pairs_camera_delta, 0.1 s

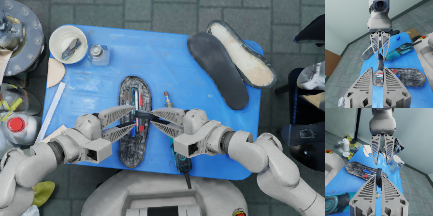R -17 24 1346, -73 -24 65, -7 -91 -41, 19. L -89 23 1329, 67 -34 66, 3 90 43, 39. Camera 1467, -1 -7 -100

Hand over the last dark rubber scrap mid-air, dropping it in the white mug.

R: position x=-9 y=-11 z=-8 rotation rx=+1.4 ry=-0.2 rz=-2.1 grip=-2 | L: position x=+3 y=-2 z=+0 rotation rx=+1.6 ry=-0.4 rz=+1.1 grip=+2
